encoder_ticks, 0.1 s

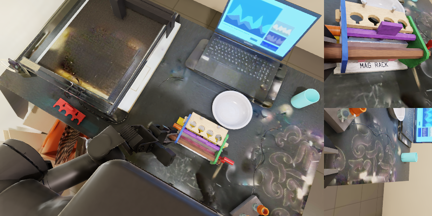R joints 18 -82 90 -80 -77 -80 -4, 141 -521 116, 85 14 -51, 16 -99 0, 25. L joints 25 22 -30 -124 -61 19 -47, 284 40 93, 45 -47 -76, -86 0 -51, 31. Camera 166 16 899, 24 13 -96, 49 -87 0
2255,1120,3074,1138,1169,1142,2004,25,2334,2296,1707,634,1351,2267,1509,31

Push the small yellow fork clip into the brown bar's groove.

2259,1189,3072,1216,1143,1134,2031,24,2334,2296,1707,634,1351,2267,1509,0
